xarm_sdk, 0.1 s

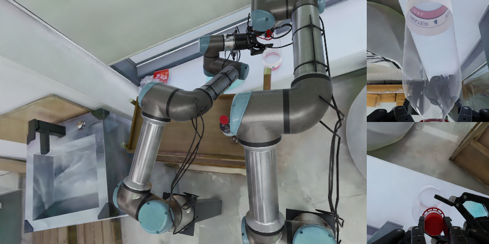R 812 -95 316, -1 0 -100, -59 81 0, 31. L 810 -97 261, 20 -91 -37, 98 21 1, 62. Camera 139 -187 1347, 23 39 -89, 11 -92 -37
right.set_servo_cartesian([812.0, -95.4, 316.3, 179.8, -0.8, -143.9])
right.set_gripper_position(300)
left.set_servo_cartesian([809.7, -97.1, 260.9, 177.9, 68.2, 100.3])
left.set_gripper_position(602)

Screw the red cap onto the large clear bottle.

right.set_servo_cartesian([813.6, -94.6, 317.1, 180.3, -0.7, -156.4])
right.set_gripper_position(0)
left.set_servo_cartesian([808.2, -96.7, 258.0, 179.1, 68.0, 101.2])
left.set_gripper_position(226)
